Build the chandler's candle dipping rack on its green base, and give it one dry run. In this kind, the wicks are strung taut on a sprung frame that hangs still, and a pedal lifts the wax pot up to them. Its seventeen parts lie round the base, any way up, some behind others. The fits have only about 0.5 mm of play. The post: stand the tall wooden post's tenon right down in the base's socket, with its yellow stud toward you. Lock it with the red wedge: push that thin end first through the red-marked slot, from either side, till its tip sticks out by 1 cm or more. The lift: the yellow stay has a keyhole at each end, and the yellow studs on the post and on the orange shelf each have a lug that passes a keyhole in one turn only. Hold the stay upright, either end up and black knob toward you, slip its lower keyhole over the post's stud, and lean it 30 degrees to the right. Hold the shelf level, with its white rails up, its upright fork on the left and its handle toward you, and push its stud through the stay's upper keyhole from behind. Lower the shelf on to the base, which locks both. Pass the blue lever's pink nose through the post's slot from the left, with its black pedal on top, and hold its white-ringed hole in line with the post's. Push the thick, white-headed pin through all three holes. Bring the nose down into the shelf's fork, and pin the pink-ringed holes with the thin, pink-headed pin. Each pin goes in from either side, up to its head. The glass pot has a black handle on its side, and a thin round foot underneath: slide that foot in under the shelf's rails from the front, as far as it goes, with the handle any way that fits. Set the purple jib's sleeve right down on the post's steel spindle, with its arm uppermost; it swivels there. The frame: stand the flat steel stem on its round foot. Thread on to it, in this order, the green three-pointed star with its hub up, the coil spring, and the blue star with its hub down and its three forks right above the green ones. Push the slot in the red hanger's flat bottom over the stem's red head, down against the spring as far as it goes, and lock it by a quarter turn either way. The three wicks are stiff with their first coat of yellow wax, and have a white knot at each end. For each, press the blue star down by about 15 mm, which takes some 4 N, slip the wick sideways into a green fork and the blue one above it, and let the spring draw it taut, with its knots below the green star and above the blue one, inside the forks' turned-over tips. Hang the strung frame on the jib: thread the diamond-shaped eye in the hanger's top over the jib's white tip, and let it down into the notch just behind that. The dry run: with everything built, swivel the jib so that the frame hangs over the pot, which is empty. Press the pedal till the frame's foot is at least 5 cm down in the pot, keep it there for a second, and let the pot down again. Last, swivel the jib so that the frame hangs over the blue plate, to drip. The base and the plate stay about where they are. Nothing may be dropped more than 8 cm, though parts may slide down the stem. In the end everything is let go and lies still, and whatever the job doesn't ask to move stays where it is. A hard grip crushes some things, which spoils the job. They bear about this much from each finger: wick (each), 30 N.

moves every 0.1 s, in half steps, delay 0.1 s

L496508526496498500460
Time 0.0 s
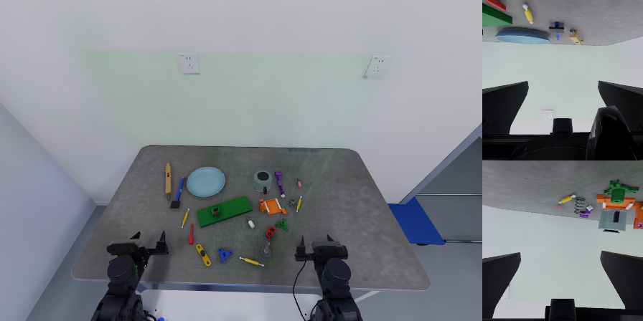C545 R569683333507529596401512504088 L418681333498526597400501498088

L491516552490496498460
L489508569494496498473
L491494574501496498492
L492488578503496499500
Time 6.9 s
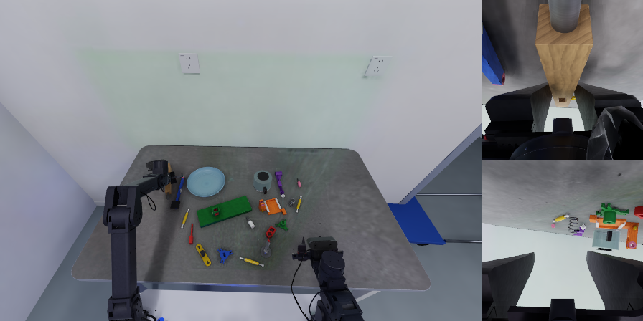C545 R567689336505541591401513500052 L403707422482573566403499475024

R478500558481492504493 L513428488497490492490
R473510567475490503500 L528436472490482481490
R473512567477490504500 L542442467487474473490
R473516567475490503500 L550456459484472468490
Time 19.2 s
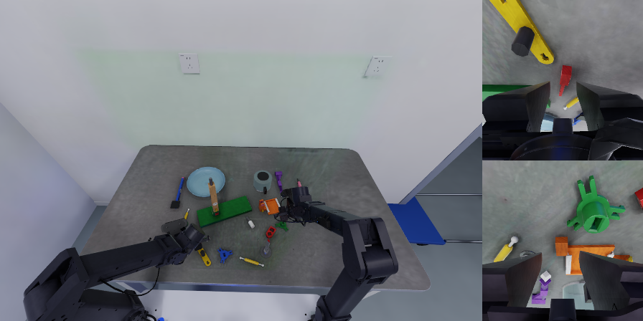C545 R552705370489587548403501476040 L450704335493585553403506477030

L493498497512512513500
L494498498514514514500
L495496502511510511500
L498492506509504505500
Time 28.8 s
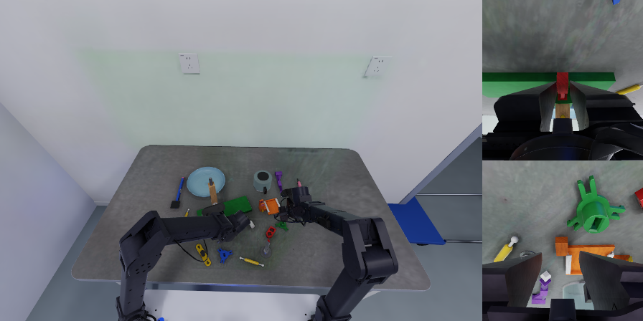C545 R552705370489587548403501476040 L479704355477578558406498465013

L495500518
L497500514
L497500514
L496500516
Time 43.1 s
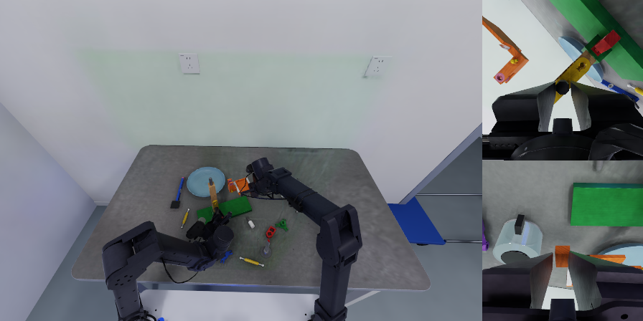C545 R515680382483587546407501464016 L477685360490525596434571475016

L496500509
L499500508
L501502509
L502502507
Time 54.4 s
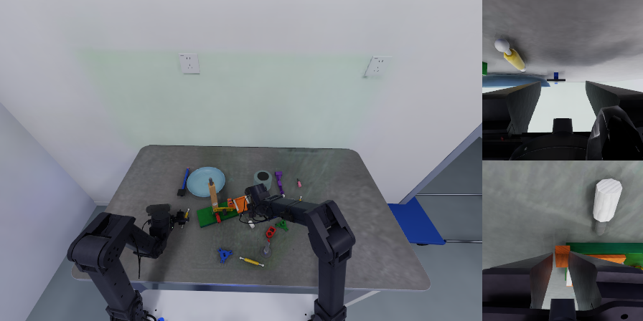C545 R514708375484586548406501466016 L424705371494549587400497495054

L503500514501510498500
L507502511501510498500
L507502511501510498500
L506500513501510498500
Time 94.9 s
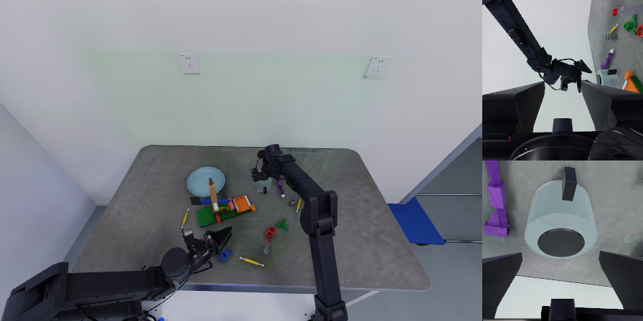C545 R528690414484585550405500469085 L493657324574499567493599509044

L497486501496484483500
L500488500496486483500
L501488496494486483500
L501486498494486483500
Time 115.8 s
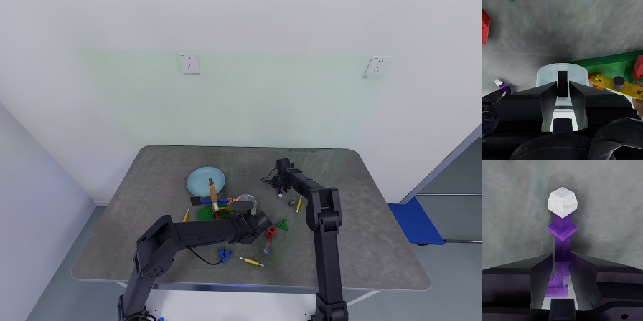C545 R551712415505587549400500510016 L507696356499572569400500499012

L488500521
L488500521
L486500520
L486498520
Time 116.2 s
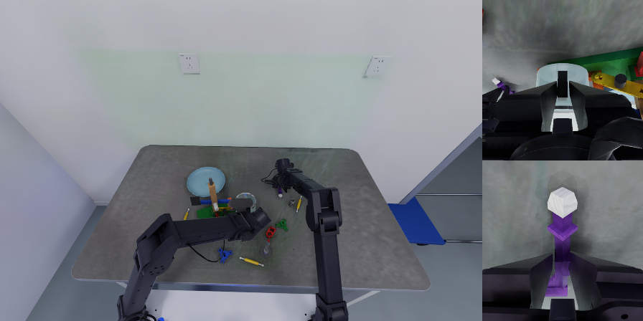C545 R551712415505587549400500510016 L507696359500572569400500500012

L486498520
L486498520
L486498520
L485498522
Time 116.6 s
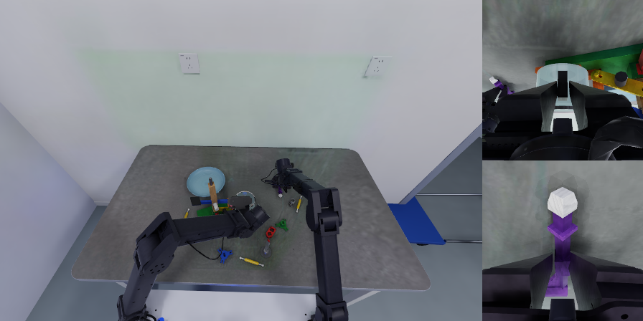C545 R551712415505587549400500510016 L506696362500573569400500500012

L484500524
L484498524
L484498524
L486500527
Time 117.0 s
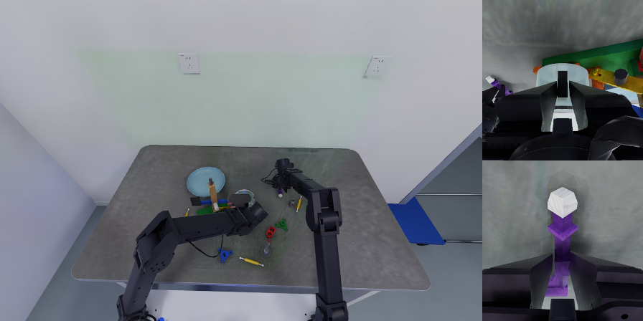C545 R551712415505587549400500510016 L505696364500573569400500500012

L486498525
L488498521
L490498522
L489498524
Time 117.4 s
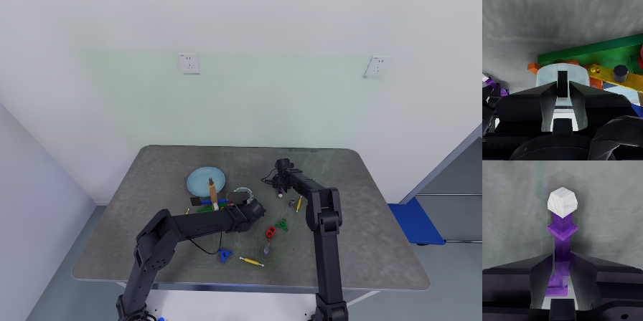C545 R551712415505587549400500510016 L503696366499573569400500500012

L489498524
L490498520
L494498515
L496498511
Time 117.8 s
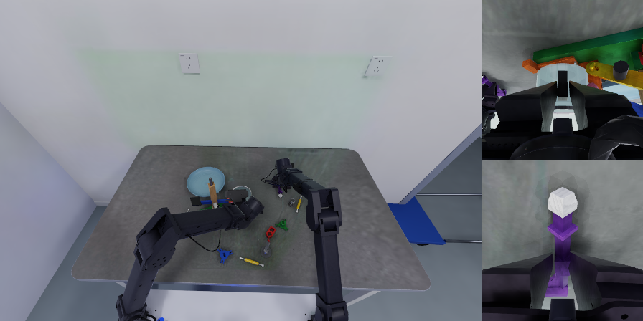C545 R551712415505587549400500510016 L502696369499573569400499499012

L496498509
L496498509
L497498507
L497498507
L498498506
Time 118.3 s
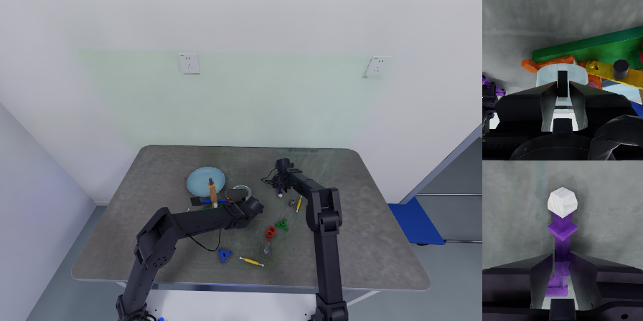C545 R551712415505587549400500510016 L502696370499572569400499499012

L498496506
L498496506
L498498506
L498498506
R500470500 L499496502502500501514
R498440499 L501496498500500500512
R498442499 L500498494499500502508
R486436492509492493490 L497500492
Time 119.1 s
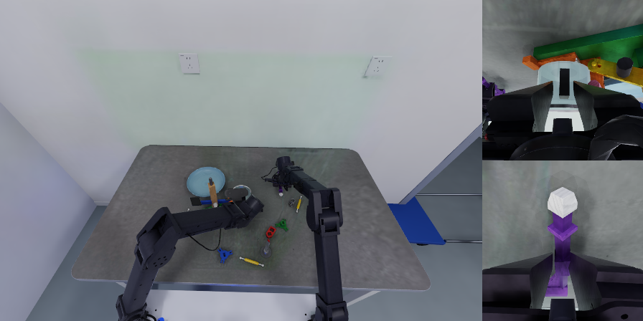C545 R551707415505587549400500510016 L503696371500572570400501499023

R475438482512486485490 L497500492
R477452487511488487490 L497500492
R472448489516486485490 L496498488
R471448480520482480490 L497494486
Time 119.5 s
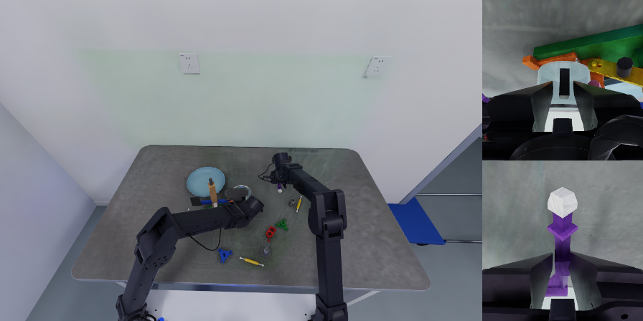C545 R547697413507584555400506503016 L503696371500572570400501499023

R480458486515486482490 L493494489
R467448490520482482490 L495476462
R468446482521480478490 L495458434497502503500
R462436475525478473490 L496472415495506502500
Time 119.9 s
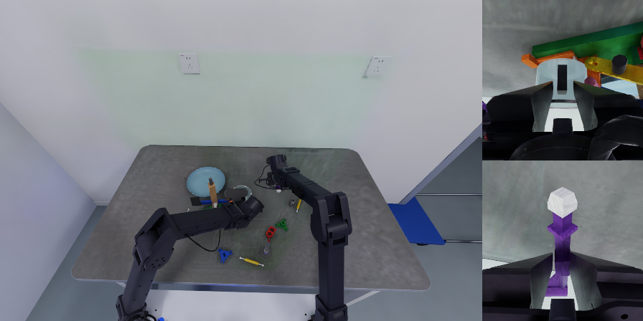C545 R542691409509577563402518493016 L502693368499571570400500499023

R453430478529474475490 L495498412492508503500
R457434477529476475490 L487520416492508505500
R460436476527476474490 L485518415492508503500
R457434477527476474490 L484514419495508502508
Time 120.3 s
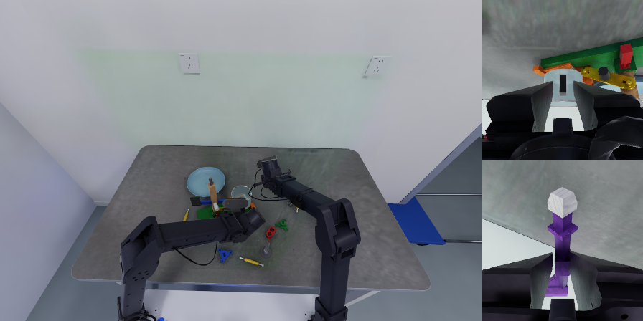C545 R535682404509567574407533482016 L502691355502573569400500503023

R457434477527476474490 L481514420495508502508
R458438476527476474490 L477516421495508502505
R459438474529476475490 L474516422495508502500
R457438473529474475490 L471516425496508500500
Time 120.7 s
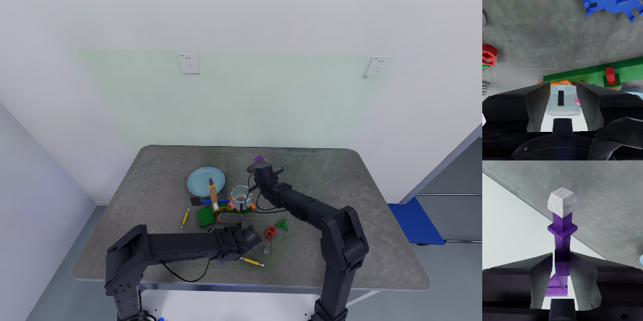C545 R525671398506552585420553473016 L498694340506575566400499509030

R456436475529474475490 L467518428497508503500
R456438475527476474490 L462518430497508503500
R457440473527476474490 L460520429497508503500
R456442470527476474490 L457520432497508503500
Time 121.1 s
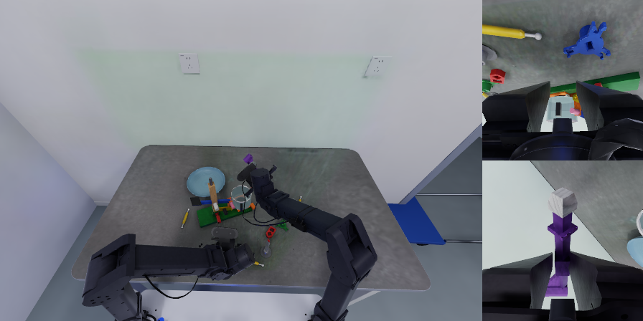C545 R518663393499539592433568470016 L494697328509576565401500514030

R456442470529476475490 L454522435497508503500
R456442470529476475490 L451522438497508503500
R456444470528474476490 L448524440497508503500
R456444470526474476490 L465514463497504503500
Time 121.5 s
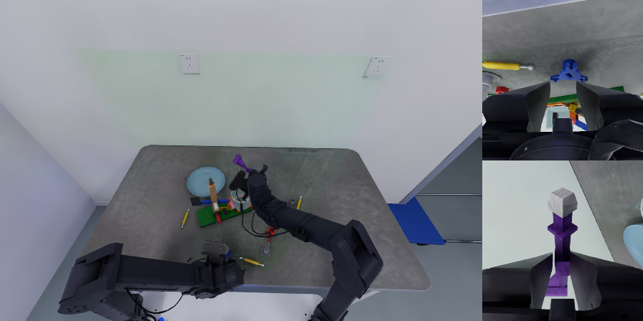C545 R509654387488524596452584473016 L486702315513577563402500520030

R454446470526474476490 L480506484
R452448469526474476490 L489500494
R453450467528474476490 L489500494
R453452467528472476490 L489502494
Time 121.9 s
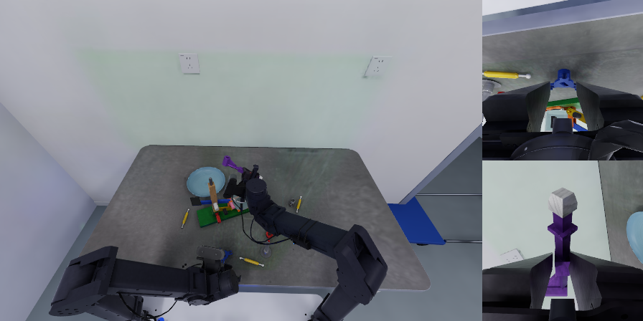C545 R501646382476513596471593480016 L483703313513577562402500521030

R456454468526474478490 L489502494
R468464477519482484490 L491502495
R474470479516486487490 L493502497
R477476481515486489490 L496502499
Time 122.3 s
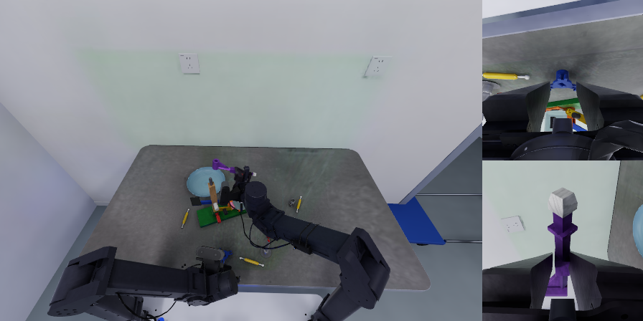C545 R494641377464505593486598489016 L483703312513577562402499521030

R477476481514486490490
R479476481511488493490
R484480485508490495490
R488486487508492497490
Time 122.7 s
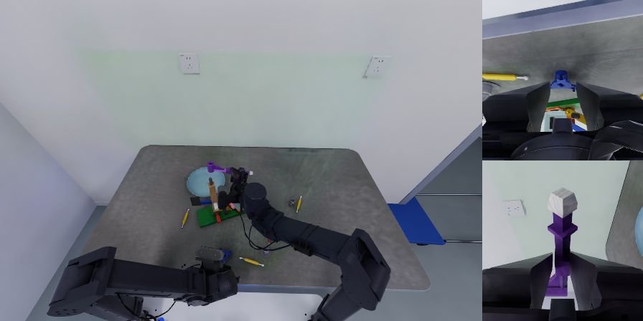C545 R490638375458502591494600494016 L482703312512578562402499521030

R485492488508492495490
R485494488510492495490
R483498487510490495490
R489496489507492498490
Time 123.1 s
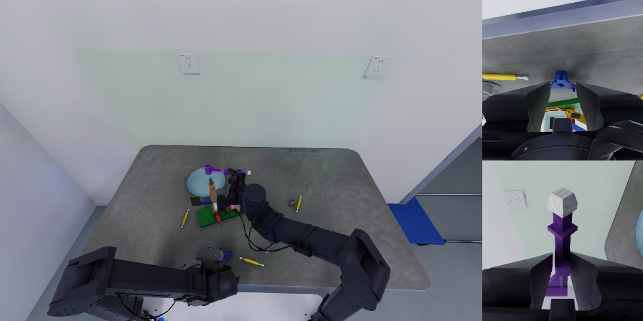C545 R488638374454501589498600498016 L482703312512578562402499521030

R494492493504496501490
R498490495
R498490495
R500490496
R500492496
R499492497
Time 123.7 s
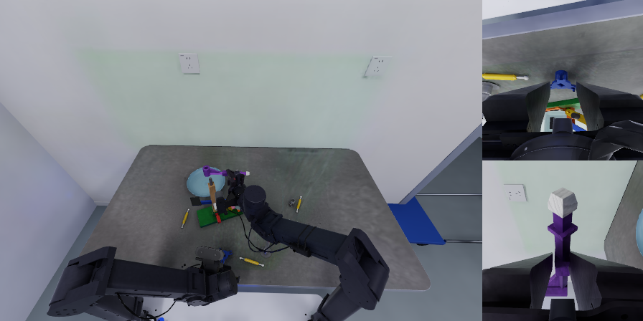C545 R487639373452500588499600500016 L482703312512578562402499521030

R499494497
hold
hold
hold
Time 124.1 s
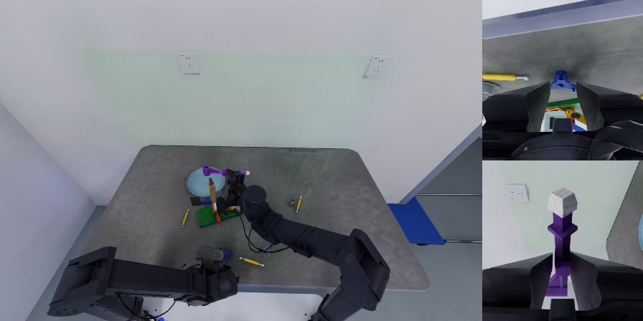C545 R487638373452499588499600501016 L482703312512578562402499521030

hold
R503492493493500502490 L487482518498502495514
R506482485488500504490 L472464539493504489514
R509476482483502506490 L468452550491504484508
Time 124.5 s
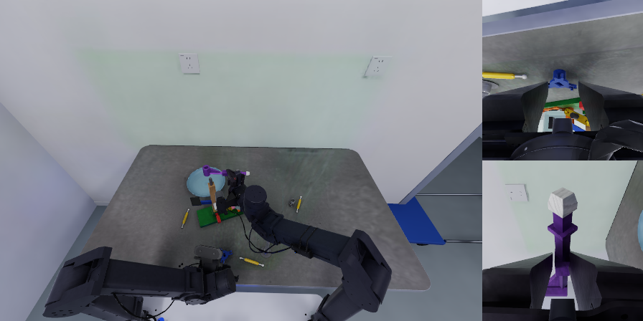C545 R487637371452500588498600499016 L480701314514578561402501521039

R506488489477504509490 L473452548492508482500
R504504495471504508490 L474452546490510481500
R501512498469504508490 L476450546490510481500
R501510498469502508490 L479448545488510481500
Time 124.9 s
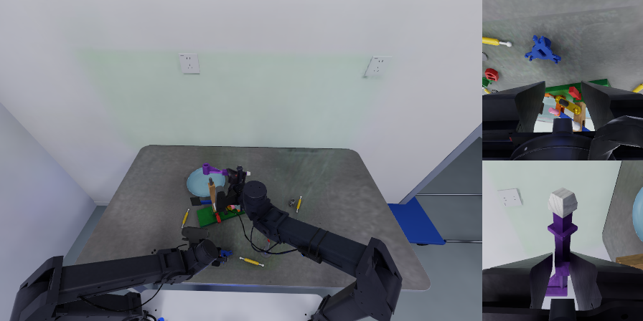C545 R488634369452509587492599485016 L473692324523579556403514521043

R503506499469502509490 L481446544488512481500
R501506496469502509490 L483444545489512479500
R500506496469502509490 L483444545489512479500
R501508496469502509490 L486442544488512476500
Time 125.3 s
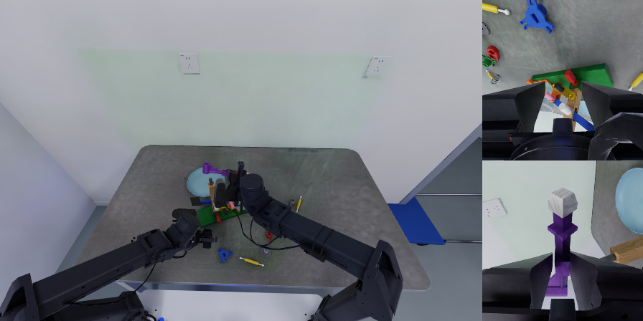C545 R487634368452522585486594468016 L468682333535580549406527522043

R501510496469502509490 L486442544488512476500
R501512496469502509490 L488442543488512474500
R500510496467502509490 L488438543487512473500
R500508496469502508490 L491440541488512474500
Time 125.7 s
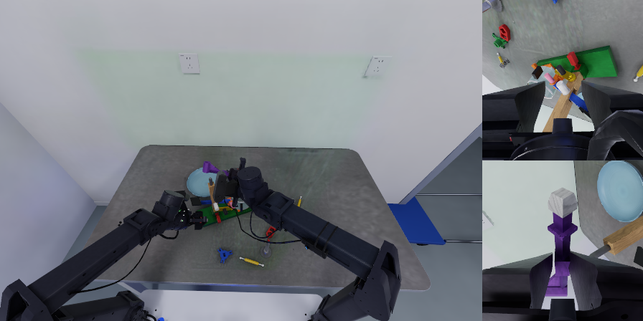C545 R487635367452534581480585451016 L464672343547578541412542522043

R500510496469502509490 L491440540487512472500
R500512494467502509490 L493438540485512471500
R501510496469502508490 L495442535488512474500
R500510494467502509490 L498442533489512472500
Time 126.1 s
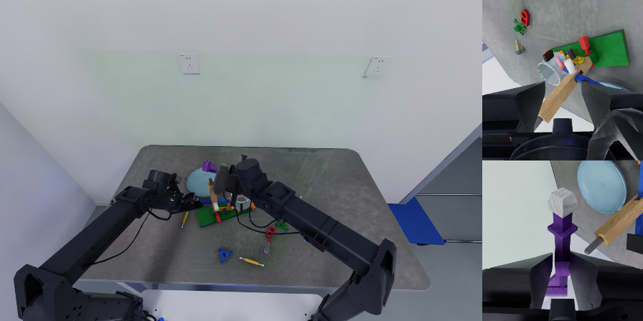C545 R487635367450546574474573437016 L460661352561573532421558520043

R500510494464502510490 L499438536486512469500
R500510494471502508490 L503446527489510472500
R501510492469502509490 L503444527487510472500
R499510491462502511490 L505436532484510468500
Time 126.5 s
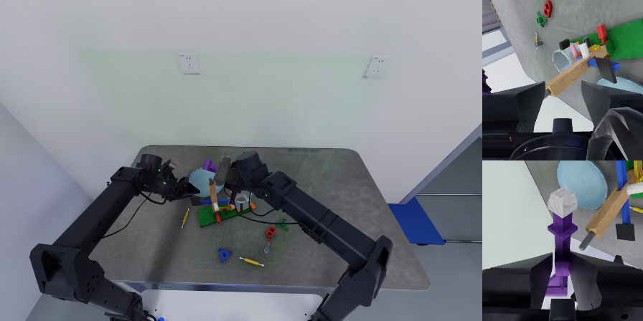C545 R486635366448556565468558425016 L459652359573565523431571517043

R500508494471500508490 L507452522488510474500
R501510492469500509490 L508452518487510472500
R499510491464500510490 L512440526484510468500
R501508492471500508490 L512452519489508472500
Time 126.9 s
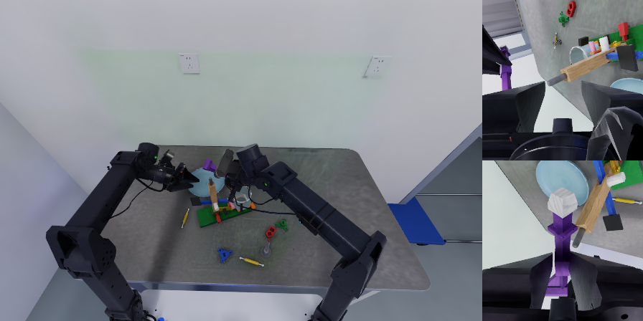C545 R486636365445562556465543417016 L459644364581557515442580513043

R502510490472500506490 L512458513488506474500
R499508491472500506490 L514456514488508474500
R500506494471502508490 L516454515489508472500
R501508492481500504490 L511472506492504482500
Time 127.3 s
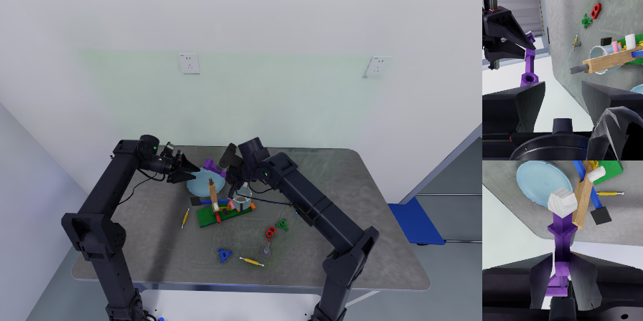C545 R486636364442568544461524411016 L461635369590543507456590507043

R501506492483500504490 L512474502496504483500
R500504494483498504490 L516474504496504483500
R501506496483500504490 L518476505494504483500
R501508496484500503490 L516478504493504485500
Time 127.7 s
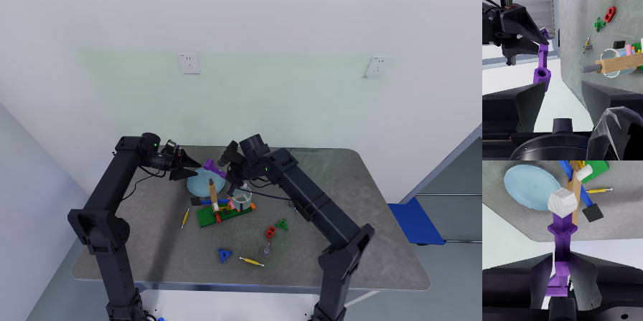C545 R486636364440570538459513410016 L463632370593536504463593504043

R500506494486498503490 L515478501493504485500
R500504494488498504490 L513478501495504485500
R501504496489498502490 L512480502495502485500
R498506493476500506490 L510484502498502489500
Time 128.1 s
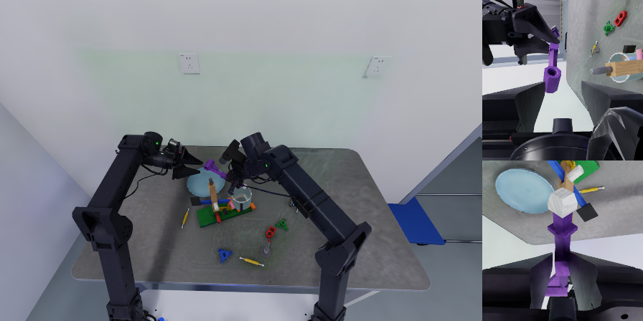C545 R486636363438571533459506409016 L465629371595531502469595500043

R499508491464500510490 L506490502501502492500
R502508490471500508490 L502492501500502494500
R502508490484498503490 L502492501502502494500
R500504494 L502492501502502494500
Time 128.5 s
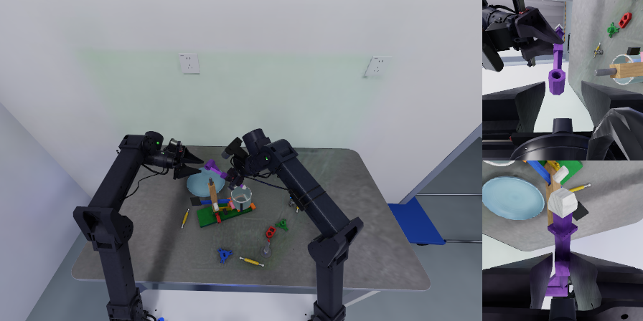C545 R486636363435572523457490410016 L465629371596529501471596499043

R500502496 L502492501502502494500
R500504496 L502494501
R500504496
R499504497
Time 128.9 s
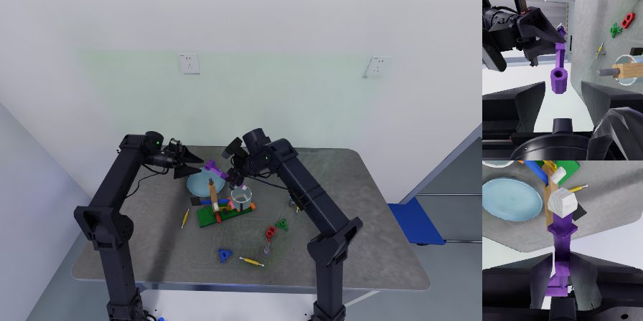C545 R486636363435572522458489410016 L466628371596527501473596499043

hold
hold
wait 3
L512502502
L522504504
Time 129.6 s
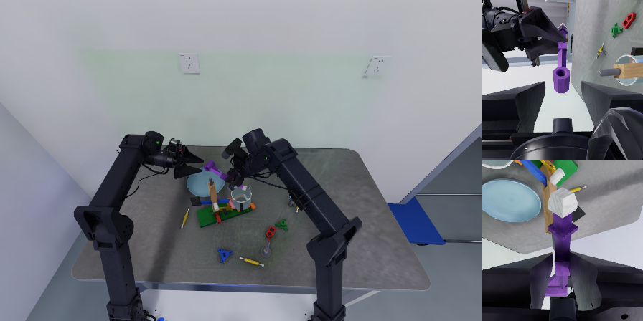C545 R486637362435573521458488410016 L466628371596527501473596499043

L526502504
L522498504
L518500505501500503500
L511502504
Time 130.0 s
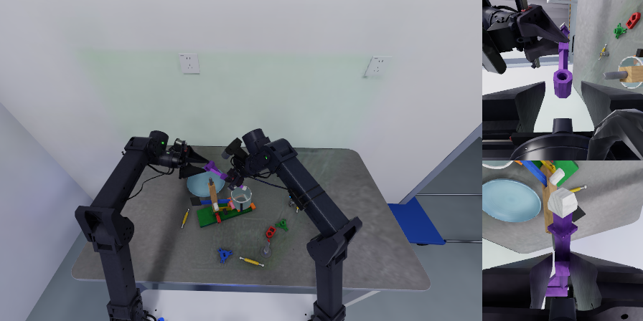C545 R486637362435573521458488410016 L470628372597526500474597499043

L511504504
L513508505
L516508504
L510504502
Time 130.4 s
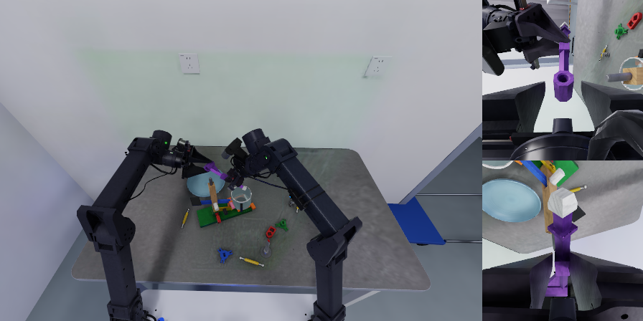C545 R486637362435573521458488410016 L473629372597526499474597499043

L504498501503498503460
L499500502503498503460
L499500502501498503470
L500498500501498503477
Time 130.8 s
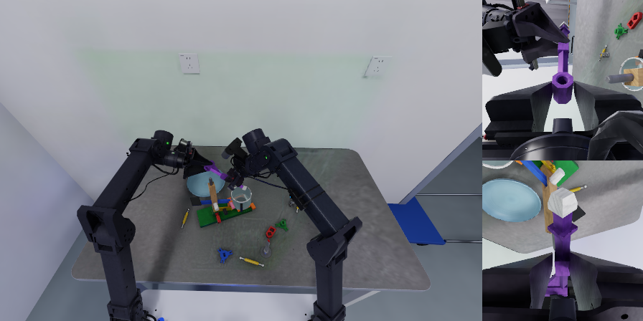C545 R486637362434573521458488410016 L473629372596527499473596499024

L500498500501498503477
L500500500501498503477
hold
hold
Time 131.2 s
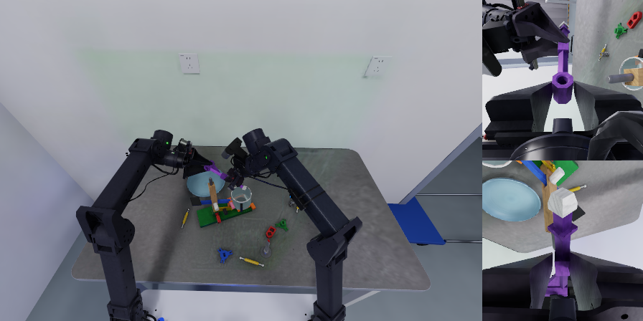C545 R486637362434572521459488410016 L473629372596527500473596499024

hold
hold
R502502501500502500514
R502502501500502500514
R500500500500500500512
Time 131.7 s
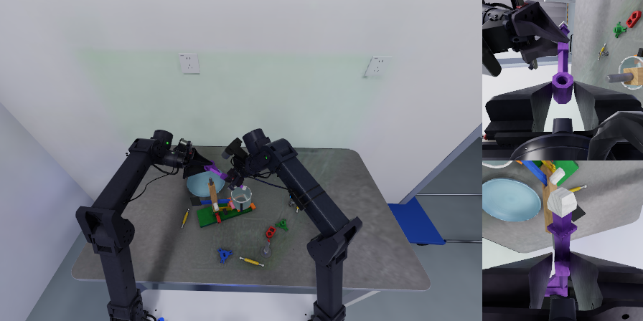C545 R486637362434572521458488410017 L473629372596528500472596500024

R499496502 L498496499
R500496500 L499496497
L499496497
L501496498
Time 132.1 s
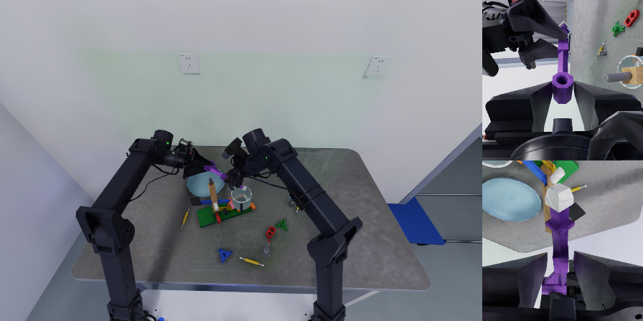C545 R486637362434572521458488410028 L473630372596529500471596500024

hold
R500498500
R503494499
R508490497
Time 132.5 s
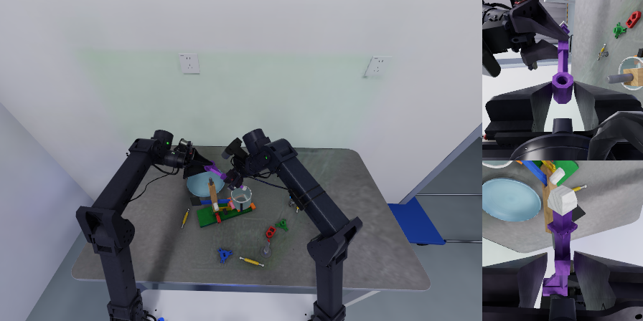C545 R486636362434572521458488410028 L474629372596528500472596500024

R528474489
R546458481
R545456483
R544474468501504498500
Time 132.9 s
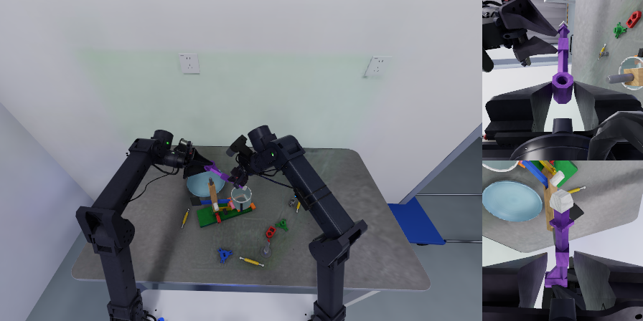C545 R491631361435572522457488410028 L474629372596528500472596500024

R546496451500508496500
R550508448501512496500
R549512455503514497500
R545524459503516497500 L500502500485494501490
